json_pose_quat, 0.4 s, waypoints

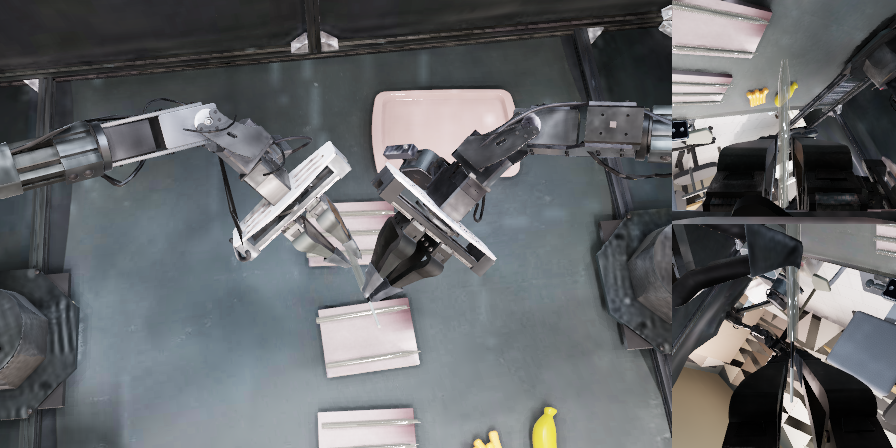R -31 -31 267, -54 72 -43, -46 -68 -57, 2. L 24 -11 211, -51 -62 -60, 50 -78 38, 7. Camera -184 14 937, 32 -2 -95, -10 -100 -1
{"right": {"position": [-0.031, -0.031, 0.267], "rotation": [0.384, -0.840, 0.107, 0.369], "gripper": 0.002}, "left": {"position": [0.024, -0.011, 0.211], "rotation": [0.283, 0.878, 0.172, -0.345], "gripper": 0.007}}

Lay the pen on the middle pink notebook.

{"right": {"position": [-0.031, -0.032, 0.266], "rotation": [0.380, -0.843, 0.109, 0.366], "gripper": 0.009}, "left": {"rotation": [0.282, 0.879, 0.170, -0.345], "gripper": 0.000}}
